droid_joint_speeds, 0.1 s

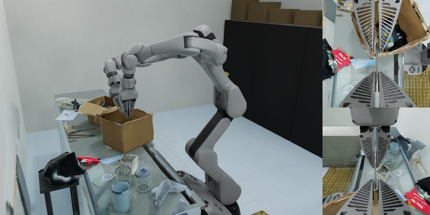R joints 16 -38 -65 -83 34 -27 66, 559 66 281, -5 77 -64, 100 7 0, 12. L joints -68 39 122 -93 -50 43 -60, 551 141 278, 1 -18 -98, -100 -8 0, 6. Base. Camera 918 1649 885, -33 -88 -34, -93 36 0

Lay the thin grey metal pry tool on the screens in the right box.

[-0.01, -0.01, 0.00, -0.03, 0.00, -0.01, -0.01, 0.97, 0.00, 0.00, 0.00, 0.00, 0.00, 0.00, -0.01, 0.97, 0.000, 0.000, 0.00]
